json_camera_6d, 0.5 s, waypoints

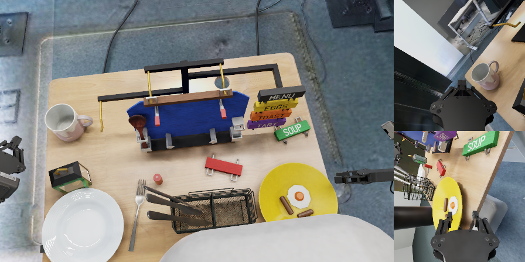R 386 125 873, -87 13 48, 47 -8 88, 45. L -417 20 752, 21 -83 51, 66 51 56, 0. Camera 912, 0 -36 -93
{"right": {"position": [0.386, 0.125, 0.873], "rotation": [-0.153, -0.988, -0.012, 0.473, -0.084, 0.877], "gripper": 0.045}, "left": {"position": [-0.417, 0.020, 0.752], "rotation": [0.722, -0.221, -0.655, 0.659, 0.507, 0.555], "gripper": 0.000}}

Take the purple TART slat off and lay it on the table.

{"right": {"position": [0.369, 0.074, 0.882], "rotation": [-0.421, -0.797, -0.433, 0.481, -0.601, 0.639], "gripper": 0.046}, "left": {"position": [-0.417, 0.019, 0.752], "rotation": [0.722, -0.221, -0.655, 0.659, 0.507, 0.556], "gripper": 0.000}}
